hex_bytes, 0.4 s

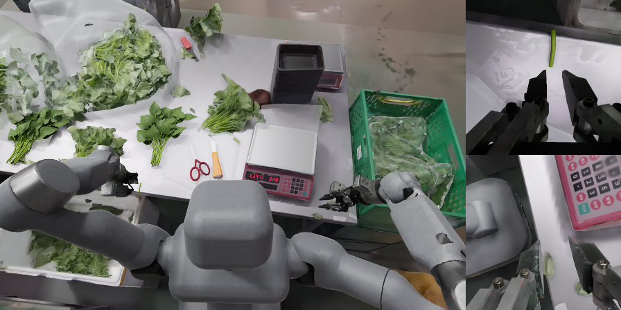R 344 970 303, -48 87 11, 26 2 97, 29. L -409 1030 410, 1 98 18, -100 1 1, 17. Camera 1095, 0 88 47, 100 0 0

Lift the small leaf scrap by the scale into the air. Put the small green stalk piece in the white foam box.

57B79982D7B4800821A9580780480A7F7808803D17
